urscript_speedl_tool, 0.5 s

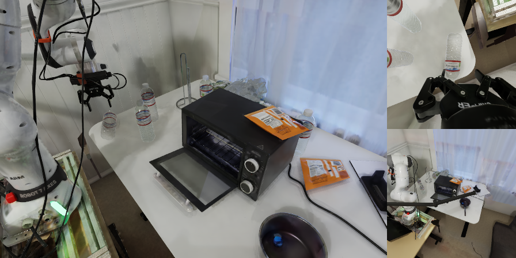R -474 536 861, 8 97 -25, -96 1 -29, 87. Camera 632, -4 62 78, 100 6 0

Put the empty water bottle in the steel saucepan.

speedl(in_tool([0.000, -0.006, 0.115, -0.01, 0.01, 0.02]), a=5)
rq_move(0)
